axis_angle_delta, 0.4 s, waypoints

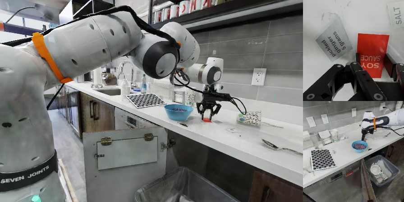R 815 2 13, 9 9 -99, -69 72 0, 44. Camera 14 -430 290, 63 74 -21, 77 -64 3

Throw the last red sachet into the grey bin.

position: 0.4 -0.3 -0.1; rotation: 0.64 -0.74 0.21 2.1
